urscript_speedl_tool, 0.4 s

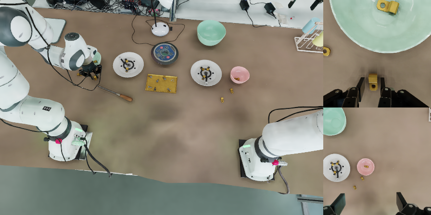R 595 535 698, -1 100 -2, 99 0 -13, 88. L -429 1027 666, -1 100 0, 94 1 35, 30. Camera 1044, 1 92 40, 100 -1 0

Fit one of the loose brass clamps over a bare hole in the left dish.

speedl(in_tool([0.000, 0.000, 0.000, 0.00, 0.00, 0.00]), a=5) # right
rq_move(0) # right
speedl(in_tool([0.000, 0.000, -0.005, 0.00, 0.00, -0.02]), a=5) # left
rq_move(255) # left
